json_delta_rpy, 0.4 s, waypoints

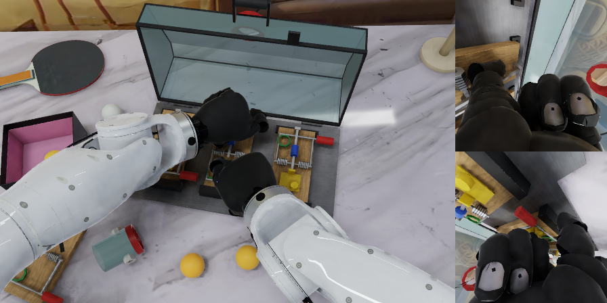R 446 7 35, 15 12 -98, -98 -7 -16, 46, tips -64 -103 192, -53 -160 205, -50 -116 104, -25 -109 113, -14 -107 107. L 577 9 46, 44 -19 -88, 47 -79 41, 44, tips -29 109 212, -14 156 214, -23 116 122, -2 109 119, 11 106 111. Camera 158 -5 698, 47 4 -88, 2 -100 -4

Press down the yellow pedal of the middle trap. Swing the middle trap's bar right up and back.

{"right": {"position": {"x": -7.0, "y": 0.8, "z": -7.4}, "rotation": {"roll": -0.2, "pitch": 1.3, "yaw": 0.3}, "grip": 0.52, "thumb": {"thumb_x": 0.3, "thumb_y": -0.3, "thumb_z": 0.0}, "index": {"index_x": 0.3, "index_y": 0.4, "index_z": -0.1}, "middle": {"middle_x": -0.1, "middle_y": -0.1, "middle_z": -0.1}, "ring": {"ring_x": -0.1, "ring_y": -0.1, "ring_z": -0.1}}, "left": {"position": {"x": -5.6, "y": -5.2, "z": 4.0}, "rotation": {"roll": 0.1, "pitch": 0.3, "yaw": -0.1}, "grip": 0.46, "thumb": {"thumb_x": 0.0, "thumb_y": -0.1, "thumb_z": 0.0}, "little": {"little_x": 0.0, "little_y": 0.0, "little_z": 0.1}}}
